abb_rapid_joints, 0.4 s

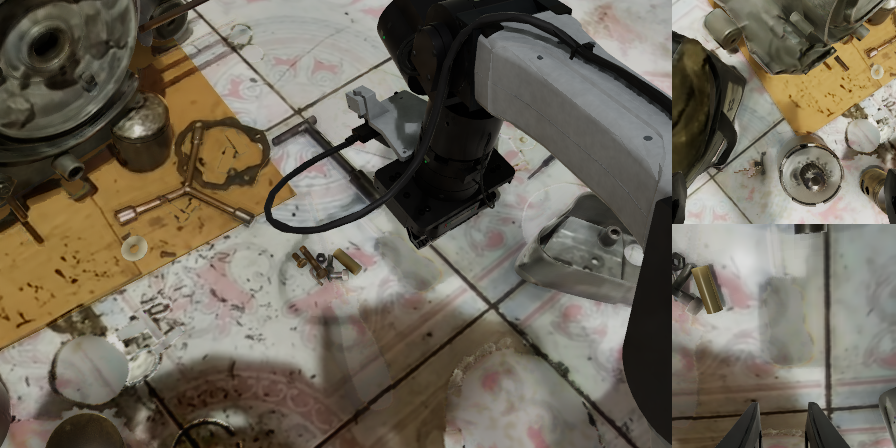R joints 20 117 96 -70 0 -13, 364 -149 85, -1 0 -100, 55 -84 0, 24. L joints 12 78 97 -84 7 11, 275 316 299, 44 -4 -90, -2 -100 3, 98. Camera -9 -5 714, 51 -8 -85, -4 -100 7
T_ROB_R: MoveAbsJ [19.8,116.9,95.9,-69.7,-0.2,-13.4], vmax, fine, tool0;
T_ROB_R: g_MoveTo 23.5;
T_ROB_L: MoveAbsJ [11.7,77.8,97.1,-84.4,7.2,10.7], vmax, fine, tool0;
T_ROB_L: g_MoveTo 98.2;

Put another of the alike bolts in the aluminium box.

T_ROB_R: MoveAbsJ [26.4,123.5,100.7,-68.0,-0.2,-13.2], vmax, fine, tool0;
T_ROB_R: g_MoveTo 22.9;
